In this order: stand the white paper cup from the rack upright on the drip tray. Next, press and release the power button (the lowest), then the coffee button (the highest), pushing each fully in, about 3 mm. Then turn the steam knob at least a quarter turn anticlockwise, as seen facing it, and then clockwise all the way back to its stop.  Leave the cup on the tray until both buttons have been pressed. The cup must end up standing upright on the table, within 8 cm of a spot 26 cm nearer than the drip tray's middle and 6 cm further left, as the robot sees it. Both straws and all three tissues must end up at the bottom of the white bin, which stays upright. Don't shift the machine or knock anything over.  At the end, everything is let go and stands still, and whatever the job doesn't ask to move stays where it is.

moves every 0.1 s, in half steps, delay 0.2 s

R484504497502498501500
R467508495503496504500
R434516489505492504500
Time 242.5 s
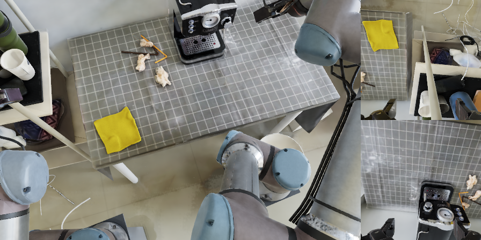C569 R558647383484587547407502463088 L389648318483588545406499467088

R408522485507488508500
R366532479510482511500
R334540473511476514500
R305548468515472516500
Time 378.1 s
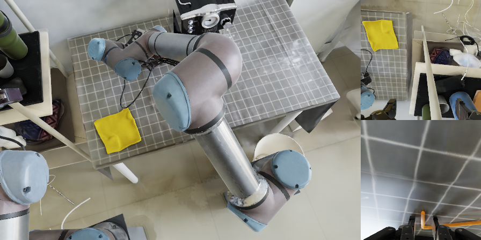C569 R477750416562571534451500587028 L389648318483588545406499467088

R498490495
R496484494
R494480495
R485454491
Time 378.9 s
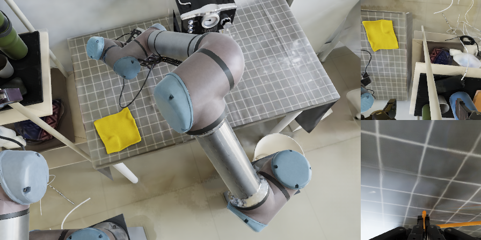C569 R476746414562571534452501587004 L389648318483588545406499467088

R466406482
R475434488
R484456492
R489472495
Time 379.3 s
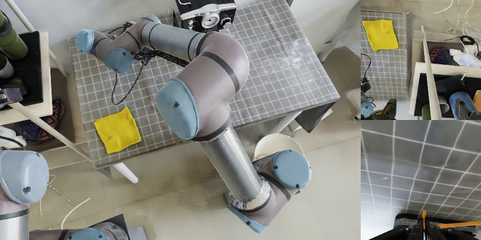C569 R472736412562571534451501587004 L389648318483588545406499467088

R493482497
R495488497
R494490499
R496492500
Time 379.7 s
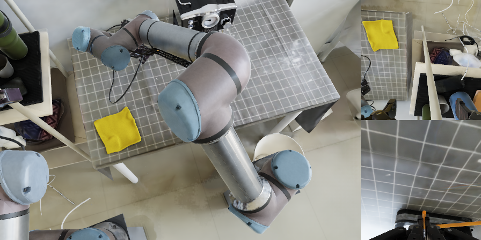C569 R471731411562571534452501587004 L389648318483588545406499467088

R496494500
hold
hold
hold
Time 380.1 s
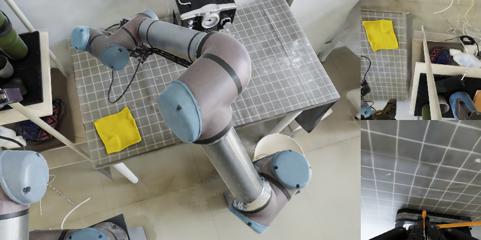C569 R470730411562571534451500587004 L389648318483588545406499467088

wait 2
R507498486
R513494473
R526482439
R536472411
R552458370
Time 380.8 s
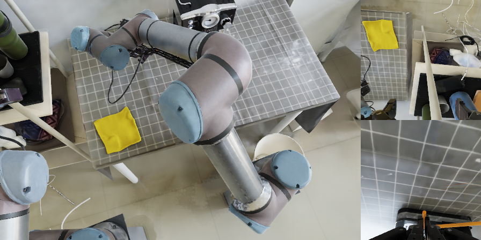C569 R471729410562571534451500587004 L389648318483588545406499467088

R565448338
R583442316
R596438302499502502497
R622438308498506504497
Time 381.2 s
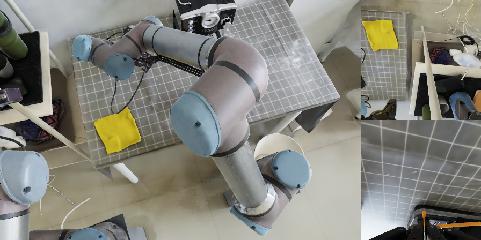C569 R476725396561571534451500587004 L389648318483588545406499467088

R642440317497510507497
R673448345495516511497
R695456368495522515497
R716468407493528519497
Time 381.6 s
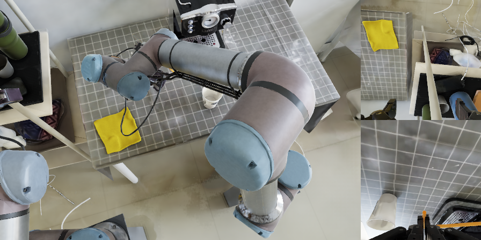C569 R489717373561572533453499588004 L389648318483588545406499467088

R728478437494532522497
R735486469493534523497
R740494489493536525497
R742498503493536525497
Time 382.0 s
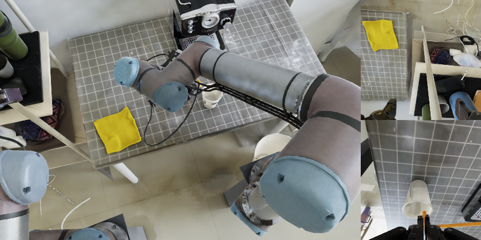C569 R514711361558577524463498593004 L389648318483588545406499467088

R743500510492536527497
R742500512492536527497
R741500514492538527497
R741502510492540527497
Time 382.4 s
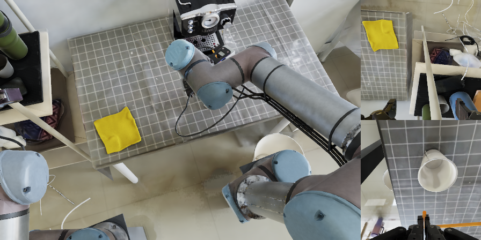C569 R543710361552584513478499598004 L389648318483588545406499467088

R743504506491540529497
R741512490492544532497
R741518477490548535497
R731532450490554540497
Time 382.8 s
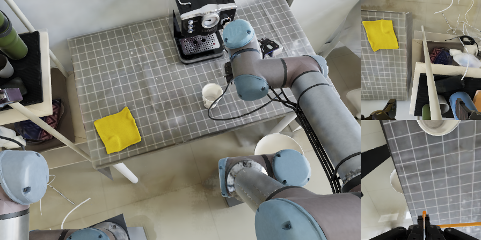C569 R572710363543590502494501600004 L389648318483588545406499467088

R725542427488558543497
R699560393488564545497
R675574364486568549497
R634590333485570550497
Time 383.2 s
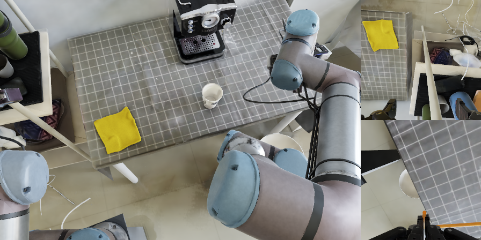C569 R601713359528596490516506599004 L389648318483588545406499467088

R601602313487570551497
R572620306488566549497
R549636307489564548497
R534660326488558543497
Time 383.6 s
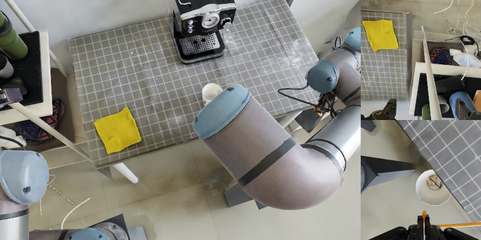C569 R620723341504598479541518590004 L389648318483588545406499467088

R524678346490552540497
R514700376491544533497
R507716401493536528497
R499728437495526520497
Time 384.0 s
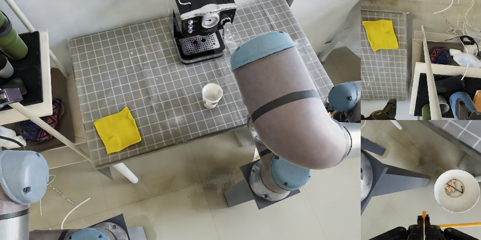C569 R626742319480595476557531576004 L389648318483588545406499467088

R493736463496518514497
R488740488498512510497
R484742506497508505497
R481744517
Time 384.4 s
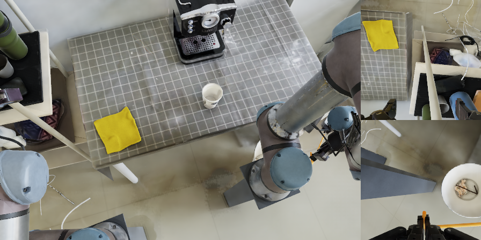C569 R627769311469592477563538568004 L389648318483588545406499467088

R480746524
R480746528
R480746528
R479746530
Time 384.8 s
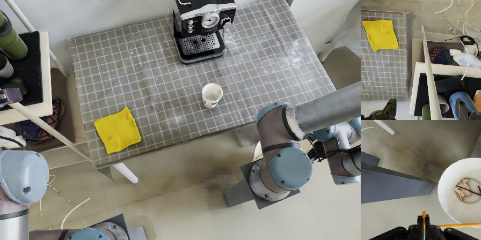C569 R627798312466591477564540566004 L389648318483588545406499467088

R479746530
R480748528
R480748528
R481748526
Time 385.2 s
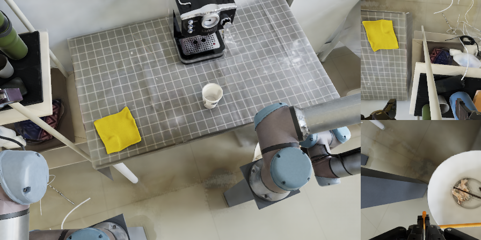C569 R625827316466591477564540565004 L389648318483588545406499467088

R481748526
R483746527
R484746525
R484742524
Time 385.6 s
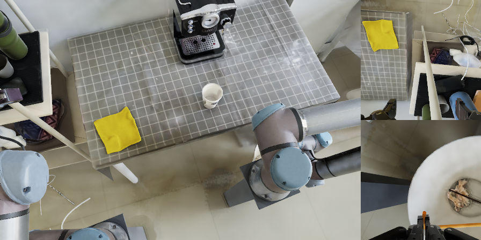C569 R624857319466591477564540565004 L389648318483588545406499467088

R483740523
R485716517
R487692514
R488648507
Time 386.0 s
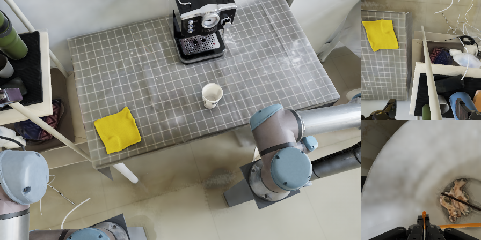C569 R623886322467591477564540565004 L389648318483588545406499467088

R489612504
R490572502
R493542501
R494522499
